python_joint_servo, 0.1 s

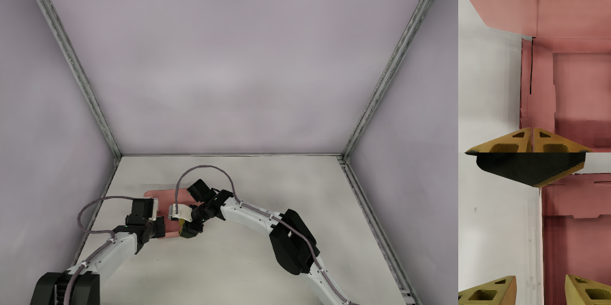R joints 49 143 120 -34 -31 -37, 326 206 63, -9 69 -72, 99 10 -3, 29. L joints -3 80 39 -14 -4 -8, 335 301 68, 56 4 -83, 10 -100 1, 0. Camera -73 42 861, 70 -2 -71, -1 -100 1
right.servo_j([0.862, 2.495, 2.102, -0.602, -0.533, -0.649])
right.gripper.move(0.029)
left.servo_j([-0.047, 1.397, 0.676, -0.252, -0.069, -0.132])
left.gripper.move(0.000)

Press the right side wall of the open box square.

right.servo_j([0.868, 2.524, 2.150, -0.668, -0.489, -0.670])
right.gripper.move(0.028)
left.servo_j([-0.034, 1.395, 0.683, -0.207, -0.078, -0.112])
